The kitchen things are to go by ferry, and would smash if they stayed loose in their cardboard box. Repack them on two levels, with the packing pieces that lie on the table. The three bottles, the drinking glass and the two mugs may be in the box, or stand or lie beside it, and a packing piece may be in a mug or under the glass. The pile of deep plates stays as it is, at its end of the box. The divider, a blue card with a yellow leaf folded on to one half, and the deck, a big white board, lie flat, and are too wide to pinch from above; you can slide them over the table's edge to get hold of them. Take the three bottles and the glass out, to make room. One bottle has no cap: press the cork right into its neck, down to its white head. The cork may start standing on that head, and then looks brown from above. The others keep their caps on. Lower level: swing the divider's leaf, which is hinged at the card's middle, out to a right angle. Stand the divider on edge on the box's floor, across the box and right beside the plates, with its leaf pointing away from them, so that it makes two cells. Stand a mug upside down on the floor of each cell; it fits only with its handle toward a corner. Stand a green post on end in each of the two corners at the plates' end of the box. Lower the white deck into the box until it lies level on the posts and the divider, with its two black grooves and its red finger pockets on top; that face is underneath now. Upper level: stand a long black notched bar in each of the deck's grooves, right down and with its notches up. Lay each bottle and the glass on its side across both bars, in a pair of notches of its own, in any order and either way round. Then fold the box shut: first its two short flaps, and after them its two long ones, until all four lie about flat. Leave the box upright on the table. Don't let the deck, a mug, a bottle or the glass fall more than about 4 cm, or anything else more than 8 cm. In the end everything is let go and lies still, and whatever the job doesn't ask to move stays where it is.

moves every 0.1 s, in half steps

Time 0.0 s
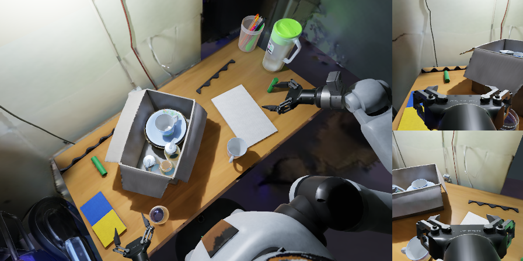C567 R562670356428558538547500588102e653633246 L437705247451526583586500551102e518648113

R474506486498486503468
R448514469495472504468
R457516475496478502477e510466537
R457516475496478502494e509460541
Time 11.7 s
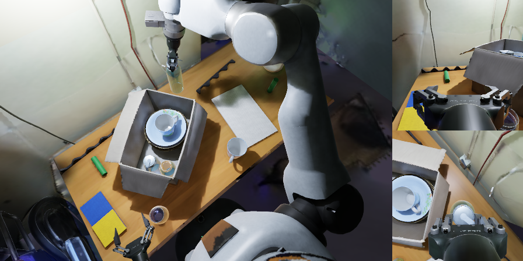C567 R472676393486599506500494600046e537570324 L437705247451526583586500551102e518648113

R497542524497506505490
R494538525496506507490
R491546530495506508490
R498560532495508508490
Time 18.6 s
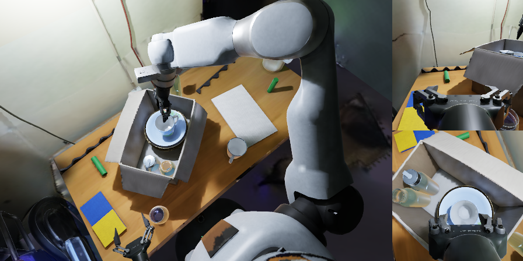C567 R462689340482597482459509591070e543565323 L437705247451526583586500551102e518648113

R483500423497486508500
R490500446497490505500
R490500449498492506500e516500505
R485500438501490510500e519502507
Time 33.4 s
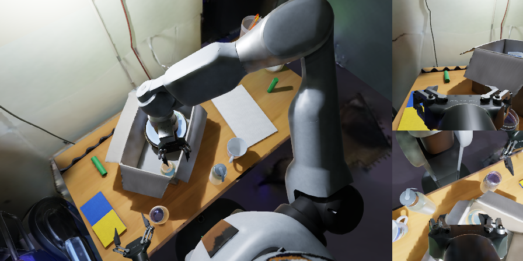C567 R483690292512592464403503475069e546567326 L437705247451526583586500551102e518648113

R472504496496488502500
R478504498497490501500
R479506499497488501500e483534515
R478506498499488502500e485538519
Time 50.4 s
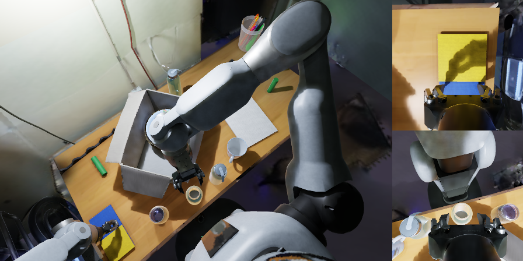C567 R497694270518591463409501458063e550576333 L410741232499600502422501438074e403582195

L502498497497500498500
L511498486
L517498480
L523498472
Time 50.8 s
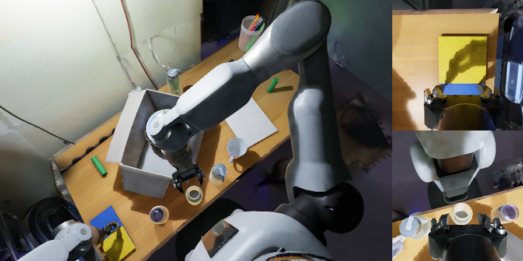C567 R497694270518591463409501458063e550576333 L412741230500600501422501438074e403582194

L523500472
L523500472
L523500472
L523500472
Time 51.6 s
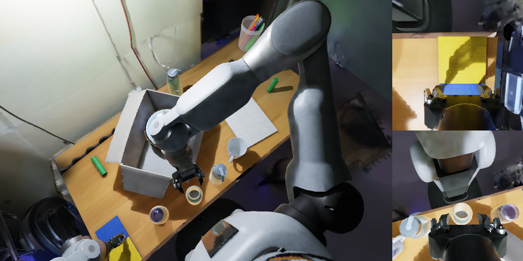C567 R497694270518591463409501458063e550576333 L420741220500600501422500438074e403581189

L524500473
L523498472e499504476
L523498472e497504475
L524500473
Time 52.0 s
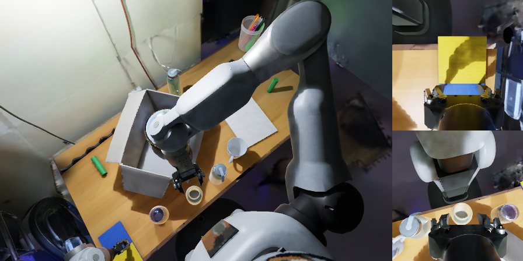C567 R497694270518591463409501458063e550576333 L424741214500600501422500438074e403582185

L524500473
L523500472
L524498473
L507464493
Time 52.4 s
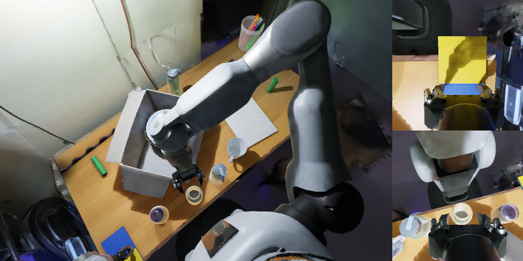C567 R497694270518591463409501458063e550576333 L428740210500600500422500438074e404581183

L491428513
L488450519
L500486504
L506500494
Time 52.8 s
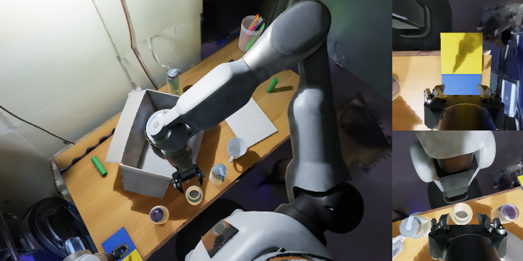C567 R497694270518591463409501458063e550576333 L426732212500600501422500438074e408573181

L505500496
L505500496
L504500498
L504500498
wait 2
L502454497505496496460
L503408492512490493460
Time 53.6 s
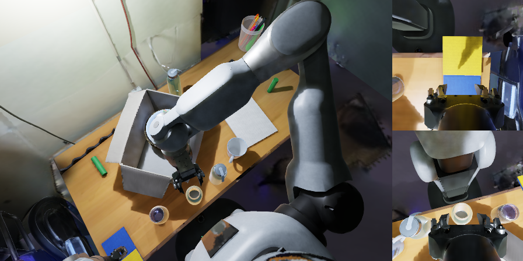C567 R497694270518591463409501458063e550576333 L427726211502600503423504436053e413567177

L499388494513488494469
L503390492513488494488
L499390494515488495500e629414428
L501390491516488494500
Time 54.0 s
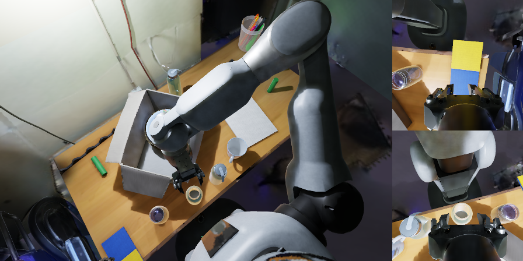C567 R497694270518591463409501458063e550576333 L427703210507599514429515431033e438547162

L501392491520486494500
L501392487522486495500
L506406483528486497500
L507420481533484497500
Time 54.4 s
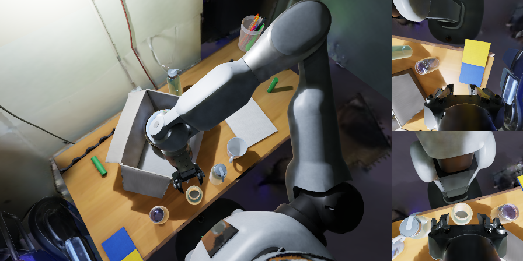C567 R497694270518591463409501458063e550576333 L429682207509594533436531429033e467541147

L516444479535486497500e607508455
L513462480536488499500e584514466
L515482476536488499500
L514492478537488502500
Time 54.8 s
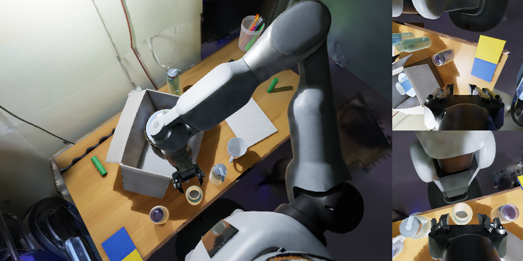C567 R497694270518591463409501458063e550576333 L433676203507582557442550436033e484545136

L514502478537488502500
L517508477539490501500
L515516476538490500500
L513522473536488499500e490554446
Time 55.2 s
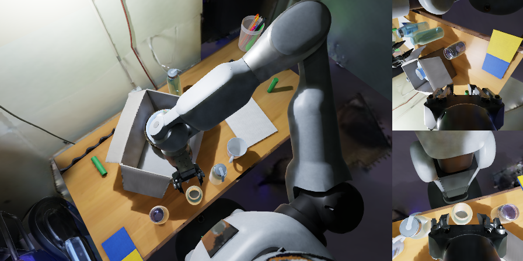C567 R497694270518591463409501458063e550576333 L437678199502563578445566448033e488557124

L513530473534486498500e476562444
L514540471534486495500
L514552471535486494500
L512562467533484490500
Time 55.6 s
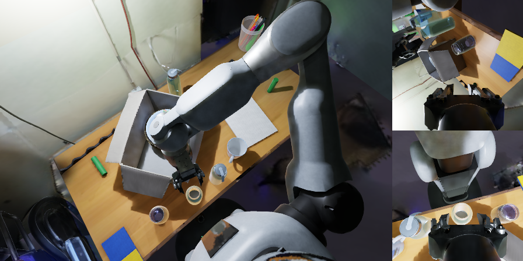C567 R497694270518591463409501458063e550576333 L441686195496540591452580463033e482573112

L509568468526484488500
L505572470522486488500e454598461
L502558478518488490500e460576474
L504562479514490490500
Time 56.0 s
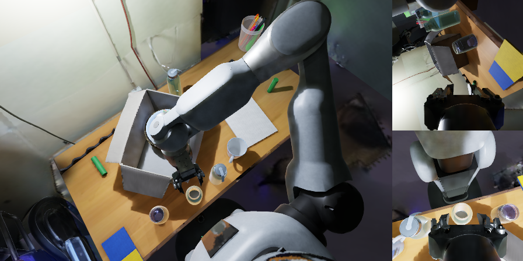C567 R497694270518591463409501458063e550576333 L443698191490525596462589473033e475592104

L503568481514488485500
L503570481514488485500
L504572479514488485500
L501576479514488485500
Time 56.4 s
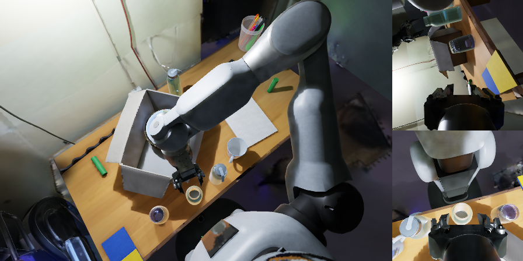C567 R497694270518591463409501458063e550576333 L444712188484515598474595481033e474611100

L501576479512488484500
L501576479512488484500
L504576479514488485500
L503572481513488487500
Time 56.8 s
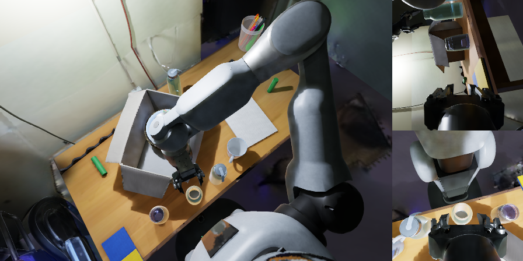C567 R497694270518591463409501458063e550576333 L445726185477506597487599491033e479631101

L500550486505492492500
L499540487504494493500e546550510
L500536488507494493500e555554514
L498536489507492493500
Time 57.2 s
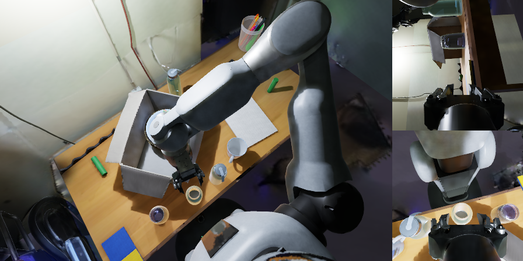C567 R497694270518591463409501458063e550576333 L445734183472502596493600496033e486642103

L495530490503494495500
L500526493503496495500
L502520494e536530514
L500518496502498497500e541530514
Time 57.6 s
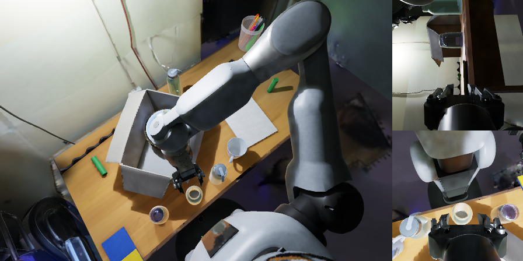C567 R497694270518591463409501458063e550576333 L446738183471501596497600498033e490649106

L493516493502496497500
L496514495503496499500
L500516496503496499500
L504512498
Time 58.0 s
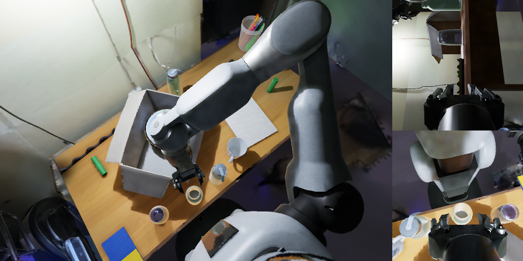C567 R497694270518591463409501458063e550576333 L445741182468499595498600500033e493652108

L501506498e516508505
Le516506505
L497500498
hold
